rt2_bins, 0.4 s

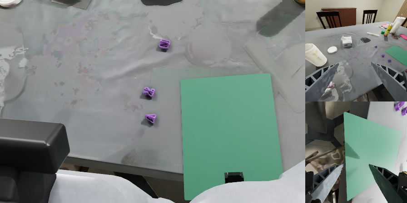R 126 -202 17, 52 7 -85, 84 12 53, 63. L 247 397 296, 74 -31 -59, -38 -92 1, 82. Camera 14 -180 858, 33 21 -92, 13 -98 -17

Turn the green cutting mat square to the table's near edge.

0 138 129 117 128 128 128 71 128 128 128 128 128 128 0
